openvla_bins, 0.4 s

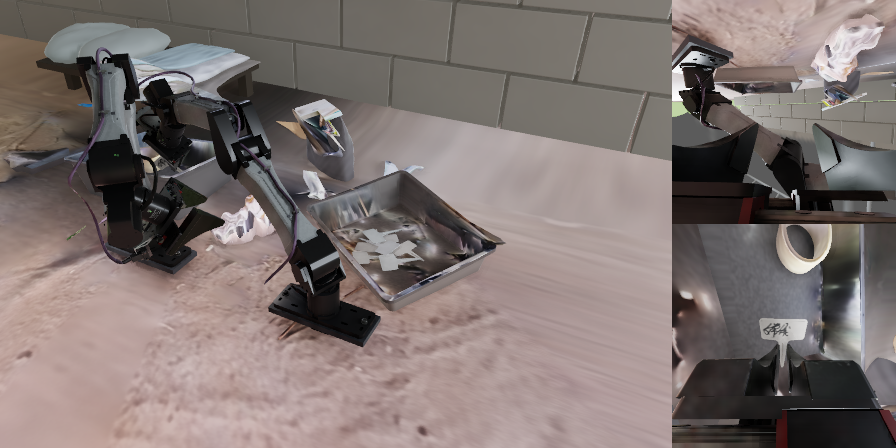R -426 -157 1445, -41 34 85, 52 -68 52, 11. L -258 -24 1107, 61 33 72, -52 -52 68, 87. Camera 790, -1 -83 -56

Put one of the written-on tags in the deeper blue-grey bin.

126 147 142 124 130 125 0 128 128 128 128 128 128 255
